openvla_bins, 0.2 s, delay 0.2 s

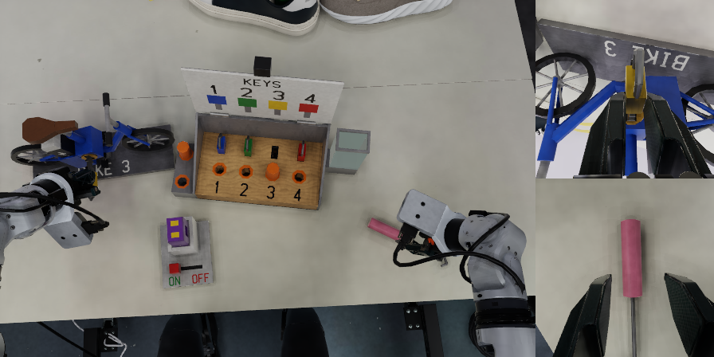R 227 85 791, -44 3 90, 45 -86 25, 39. L -292 -3 777, 16 -27 95, -95 20 22, 12. Camera 835, 0 -27 -96

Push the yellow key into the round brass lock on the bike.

128 128 128 128 128 128 125 127 124 130 128 128 128 0
